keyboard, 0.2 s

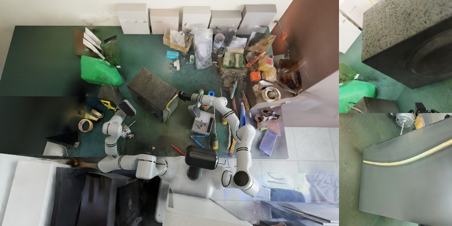R 38 1249 492, -74 57 36, -46 -82 35, 0. L -278 1217 409, 6 77 63, 59 49 -65, 0. Camera 1403, -1 96 28, 100 1 0

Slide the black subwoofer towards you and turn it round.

R> a2 r1 s9 k3 l1 L> a3 r3 w10 i1 e1 j2
